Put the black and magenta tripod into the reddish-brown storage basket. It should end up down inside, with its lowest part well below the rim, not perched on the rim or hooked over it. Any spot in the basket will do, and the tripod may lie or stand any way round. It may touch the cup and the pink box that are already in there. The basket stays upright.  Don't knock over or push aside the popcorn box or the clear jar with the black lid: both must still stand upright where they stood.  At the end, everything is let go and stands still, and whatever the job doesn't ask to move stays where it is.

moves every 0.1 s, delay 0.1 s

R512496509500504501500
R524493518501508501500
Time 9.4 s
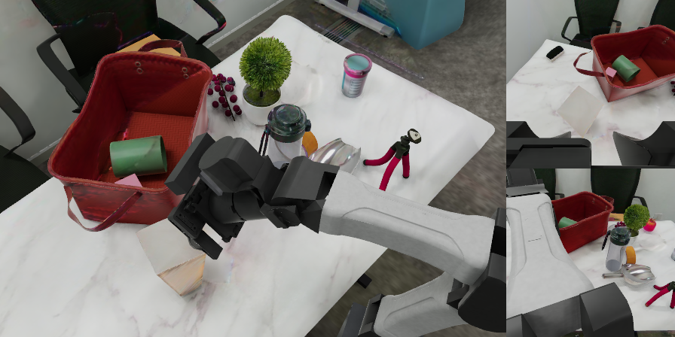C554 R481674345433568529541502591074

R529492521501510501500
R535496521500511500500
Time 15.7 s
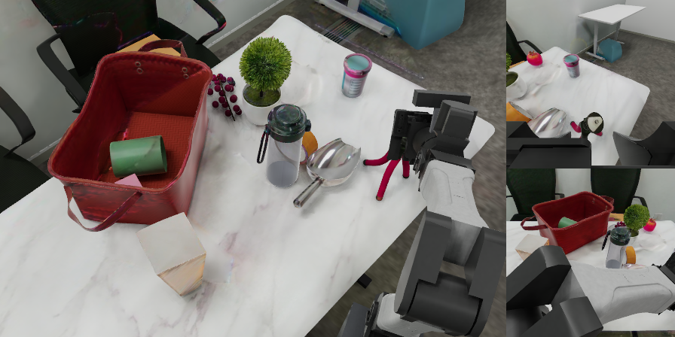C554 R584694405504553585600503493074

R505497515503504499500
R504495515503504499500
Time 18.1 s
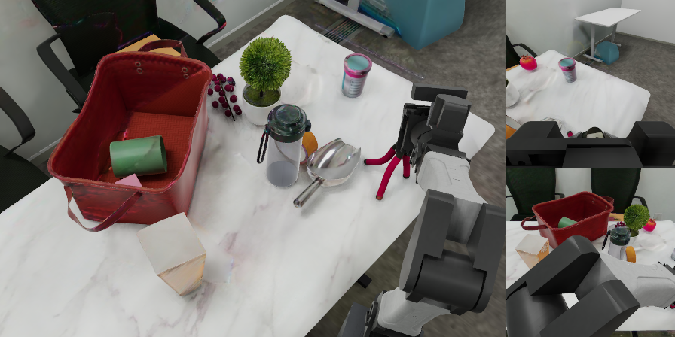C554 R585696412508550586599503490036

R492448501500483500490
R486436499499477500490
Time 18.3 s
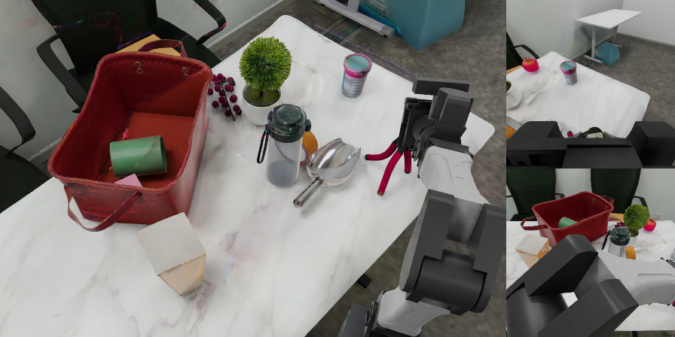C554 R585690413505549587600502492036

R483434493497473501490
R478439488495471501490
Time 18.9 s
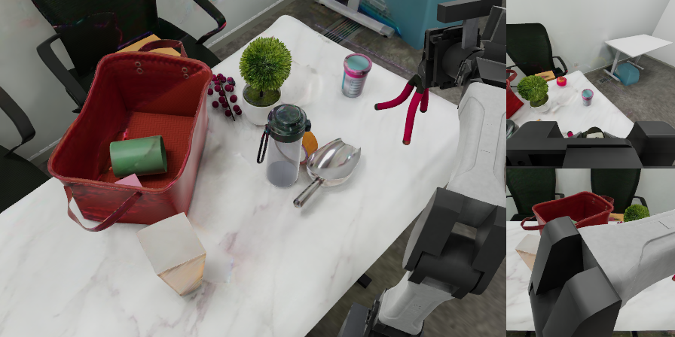C554 R583650419479544587597496525036

R476477478490477505490
R479499476490484506490
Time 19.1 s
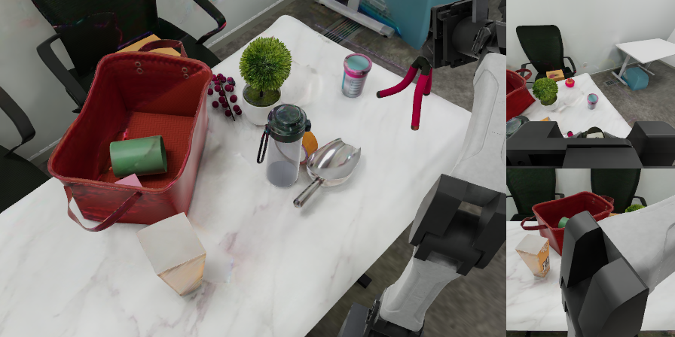C554 R581640420469544584593495537036

R482518476488490507490
R488518482490493506490
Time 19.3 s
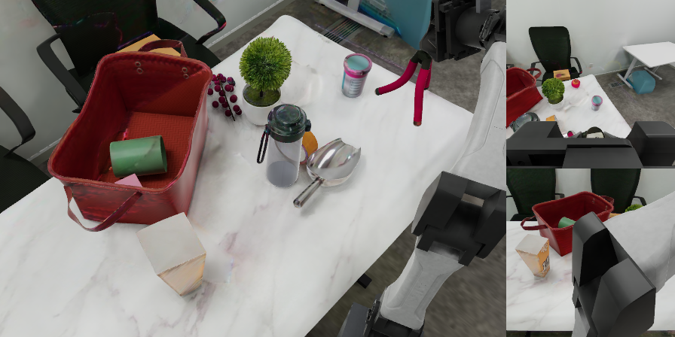C554 R579638418464546581590497543036

R492511488494495504490
R494505490497496503490
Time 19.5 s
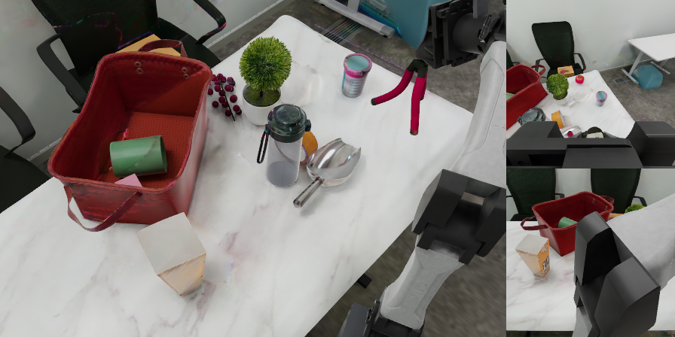C554 R578641416461549578590501544036

R495502492498497503490
R497500495
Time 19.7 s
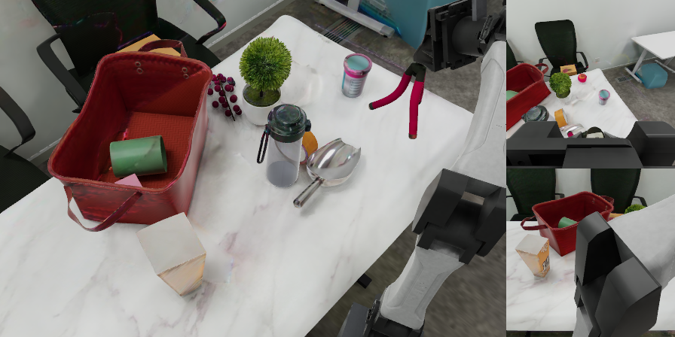C554 R577642415459550576589503546036

R498499497
hold
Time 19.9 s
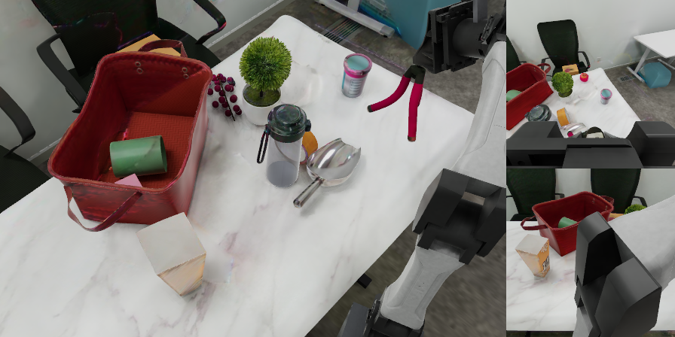C554 R577642414457550575588505547036

R501498501
R501498501
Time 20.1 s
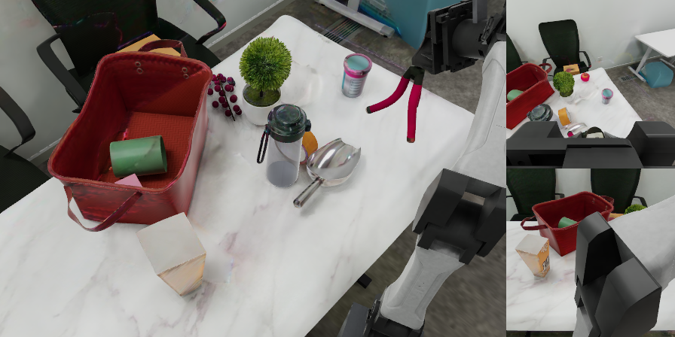C554 R576642414457550575588505547036

R501498501
R501498501
R501498501
R501498501
hold
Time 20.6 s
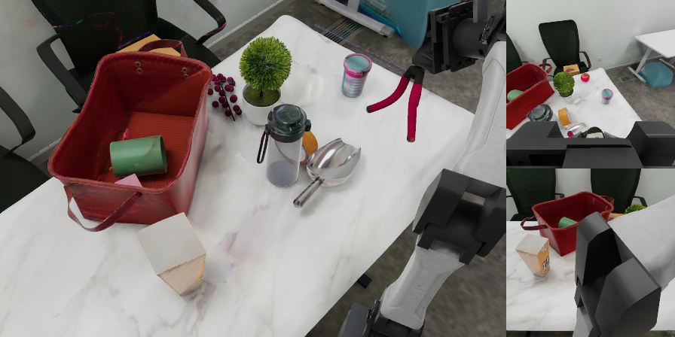C554 R576642414457550575588505547036

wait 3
R488494504502499500490
R475487507503498500490
R465481509504497501490
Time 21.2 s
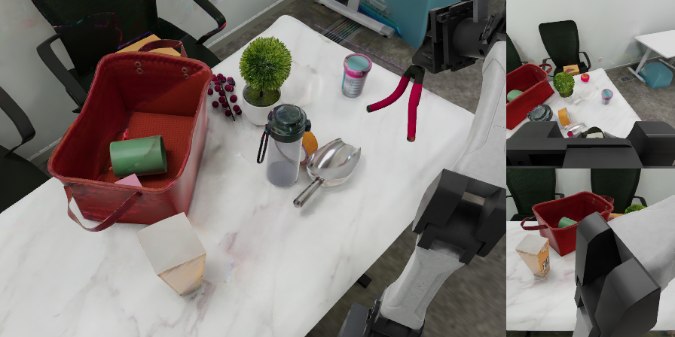C554 R576642414457550575588505548036

R457476511506497501490
R458475511506498501490
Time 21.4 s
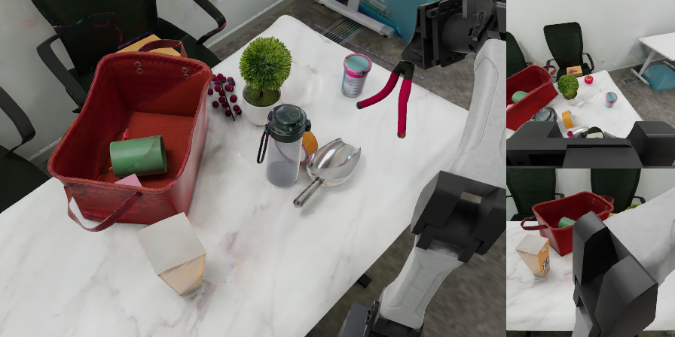C554 R569639415453549574586505551036

R461476511506499501490
R473478508505501500490
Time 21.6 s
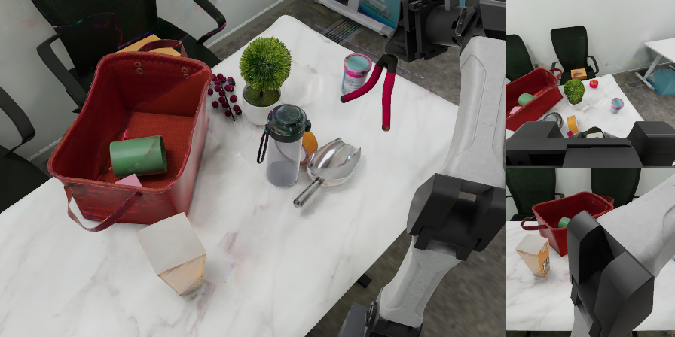C554 R562637417450547573584505554036

R472480509506501500490
R470483510505501501490
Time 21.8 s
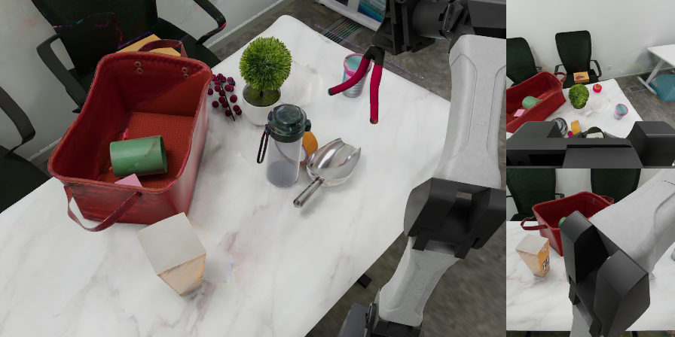C554 R556633417448544573583504556036

R463484512504500501490
R470484510504501501490
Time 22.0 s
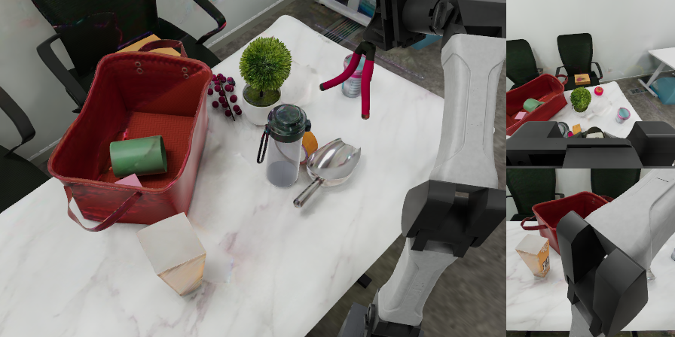C554 R551632418447543573582504557036

R470485512505501501490
R469490513504502502490
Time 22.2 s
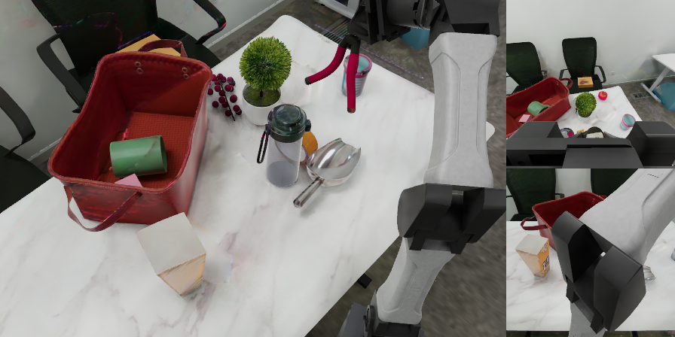C554 R545628419445541573580503559036

R462491514503501502490
R468492513503501502490
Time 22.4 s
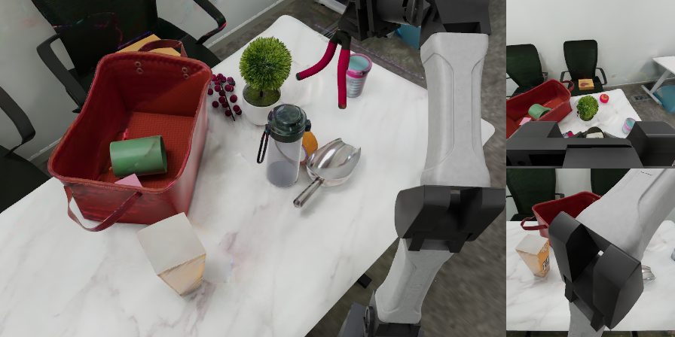C554 R540627419444539573580502560036

R469492514504501502490
R468493514504502502490
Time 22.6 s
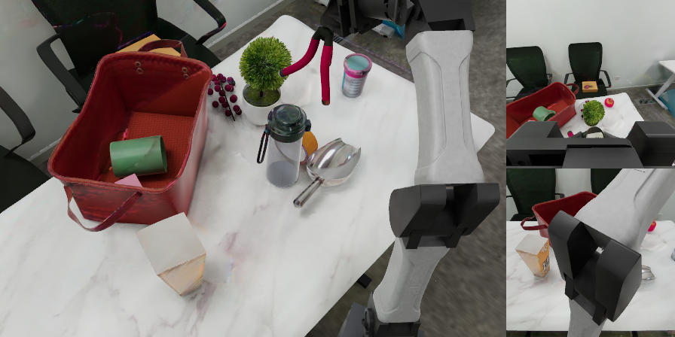C554 R533626420441538572578502562036

R461491515505501502490
R466492513504501502490
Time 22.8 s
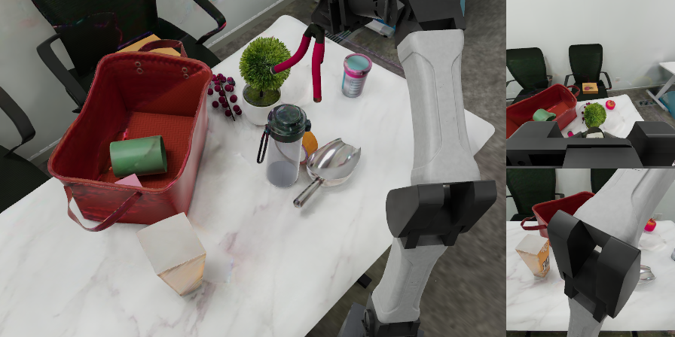C554 R528625421441537572578502563036

R467493513504501502490
R467494513504502502490
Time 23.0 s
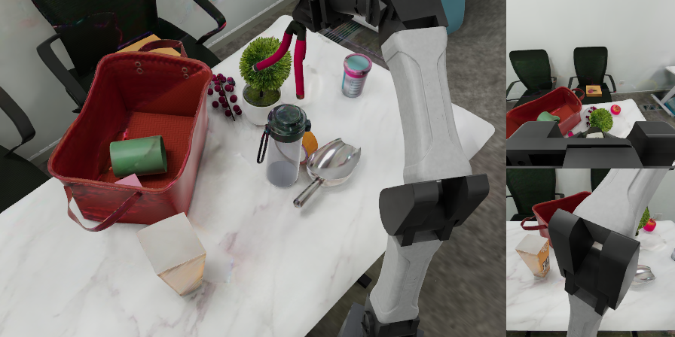C554 R521624422438535571576502565036

R460495514505501502490
R465496511504501502490
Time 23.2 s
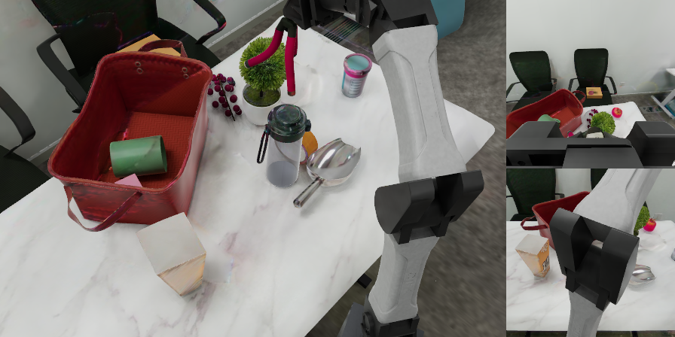C554 R516623423438534571575501566036

R465498511504501502490
R465497512505502503490
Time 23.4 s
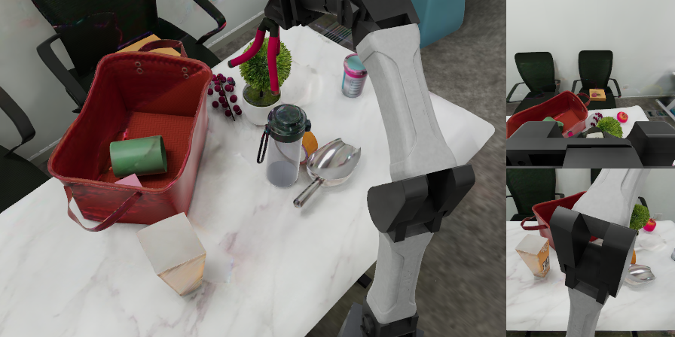C554 R509624423436533569573501568036

R459497513506501503490
R465497511505501503490
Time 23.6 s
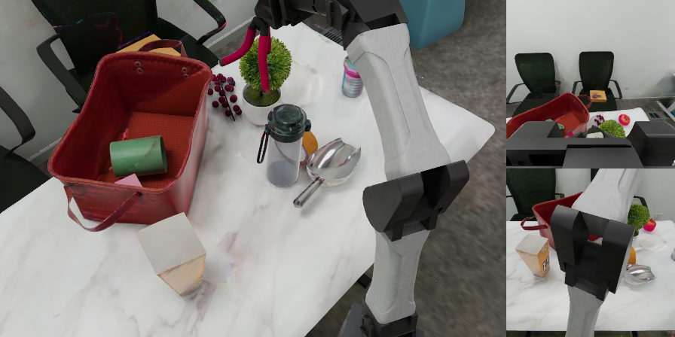C554 R504624424435531569573500568036

R464500512504501503490
R464501513504502503490
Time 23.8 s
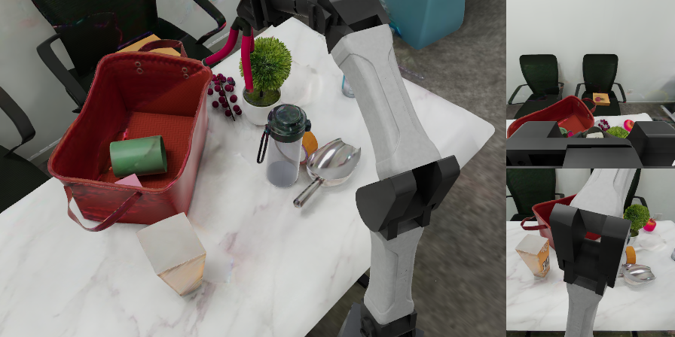C554 R498624424433530568571500570036

R458501512505501503490
R463500509504501503490
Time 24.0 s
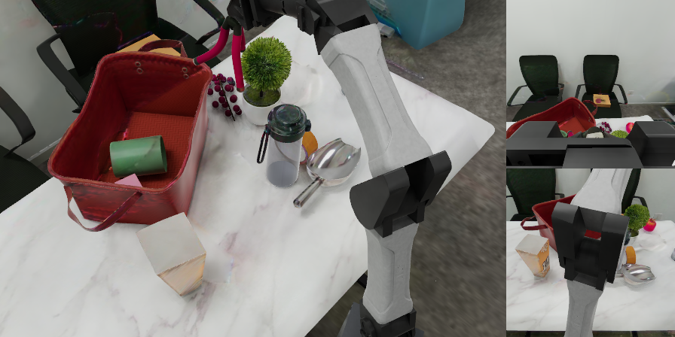C554 R493625426433528568571499570036

R463502509504501503490
R464503510505501504490
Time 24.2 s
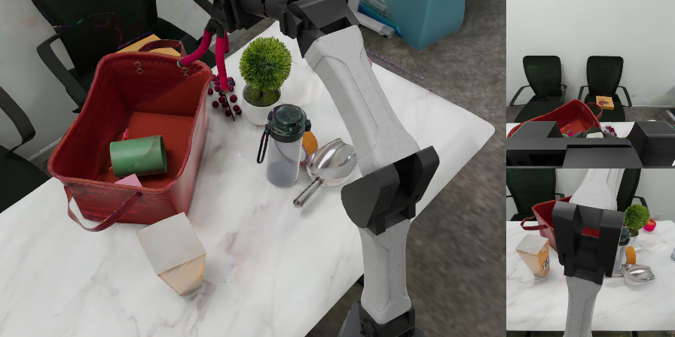C554 R486626426431527567569499572036

R459505510505501504490
R464505509504501503490
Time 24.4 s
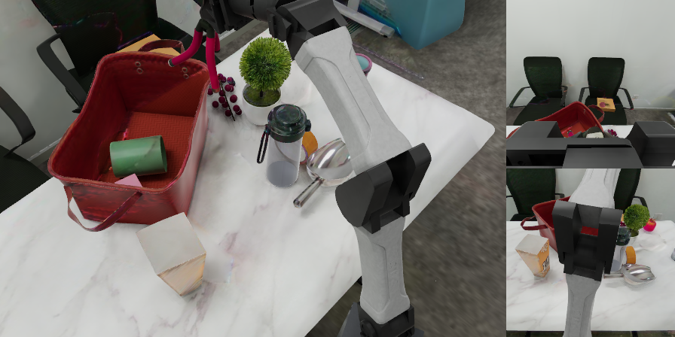C554 R481627426430525567569498573036

R462512510503500503490
R462515511503501502490
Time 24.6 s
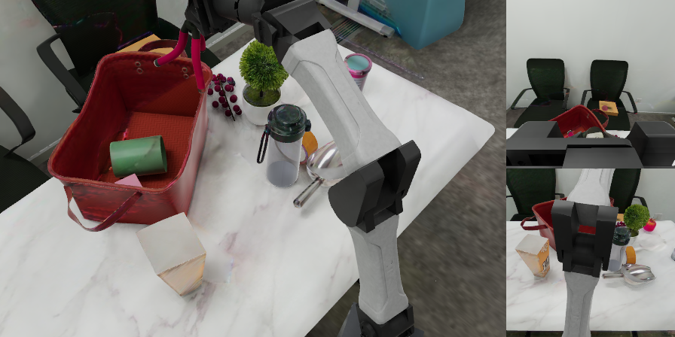C554 R475628427429524566567498574036

R459515511504501503490
R465511508503501503490
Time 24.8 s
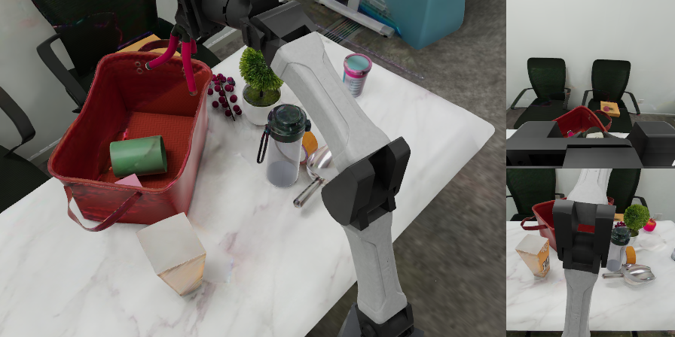C554 R470631428428523565567497575036

R465514508503500503490
R467517510503500502490
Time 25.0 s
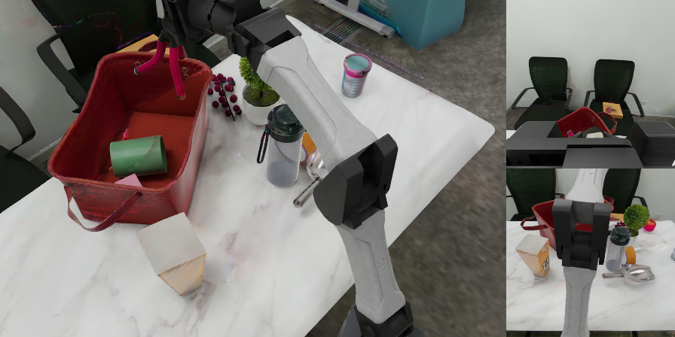C554 R464635428427523564565497576036

R464519511503500502490
R470515509503500502490
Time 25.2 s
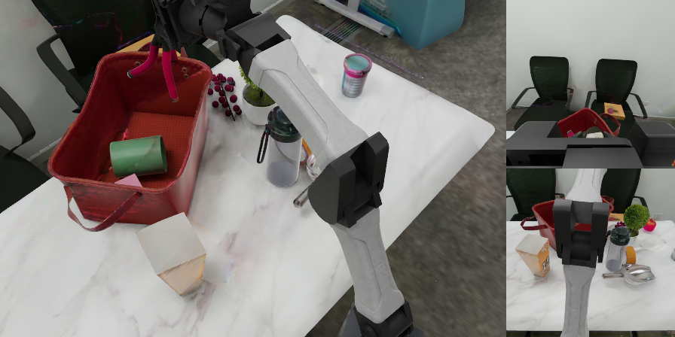C554 R460638429426523563564497576036

R474522509501499500490
R479527510501499499490
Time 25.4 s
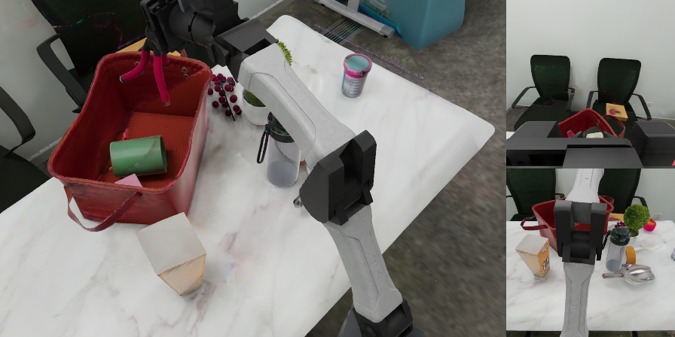C554 R455642430425523562563497577036

R480530512501498499490
R483538513500497497490
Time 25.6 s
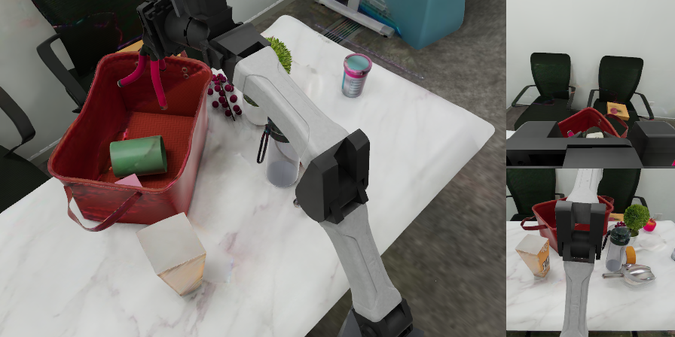C554 R453645432425524562563497578036

R486547513498496495490
R488548511497496494490
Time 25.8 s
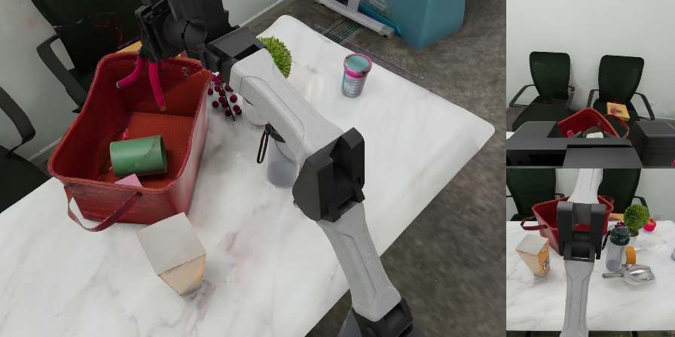C554 R451649434425524561563496578036

R490554510496495493490
R492557509495494492490
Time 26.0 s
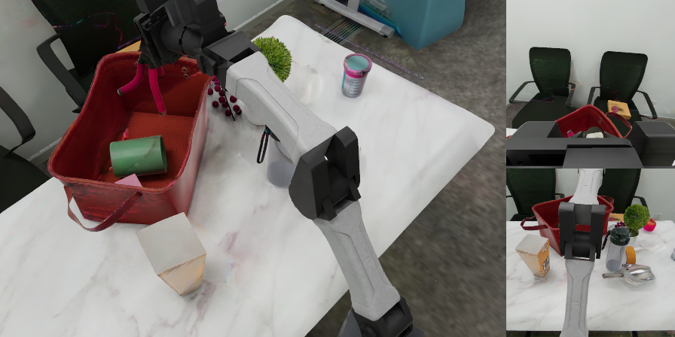C554 R450654435425527560561496579036

R494549507496494493490
R496552508496495492490
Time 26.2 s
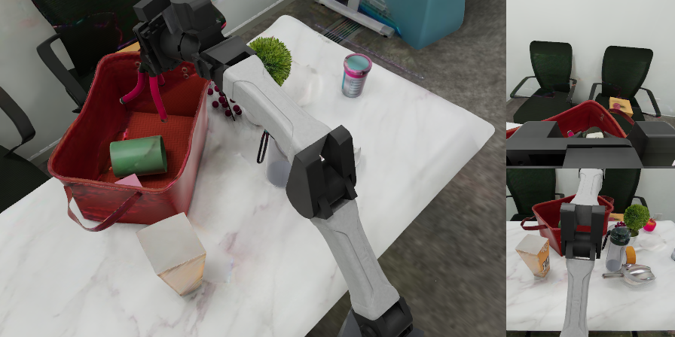C554 R449661436424531557559496581036

R496554507495495491490
R495557505495495491490
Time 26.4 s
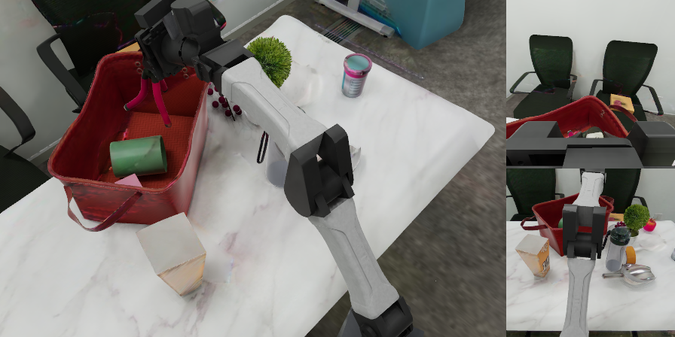C554 R449666437424533556558495582036

R495559504494494491490
R497544501495495493490
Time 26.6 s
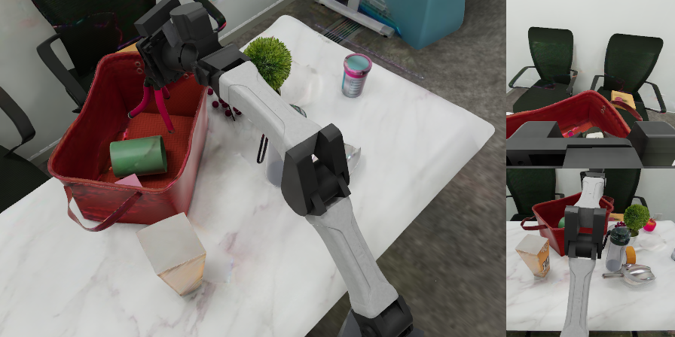C554 R448673438424537554556495583036

R498537500496496494490
R498531500497497494490
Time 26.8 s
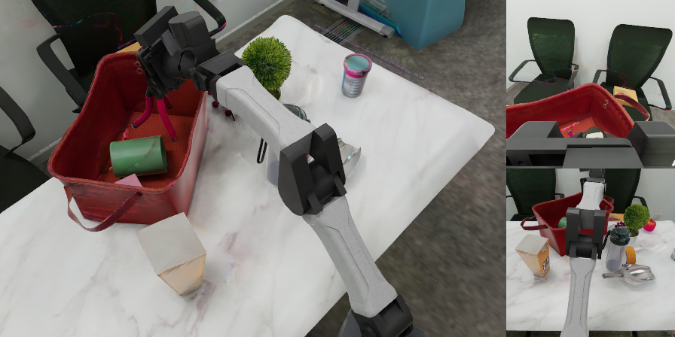C554 R448680438425541551554495584036

R498526500498497495490
R498528499497497495490
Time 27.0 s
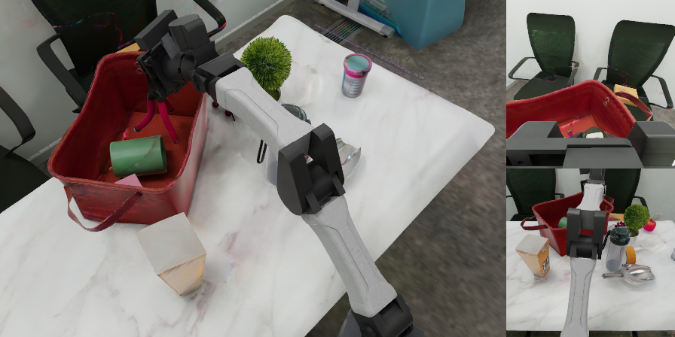C554 R448682439425542550554495584036

R498529498497497495490
R498528498497497496490
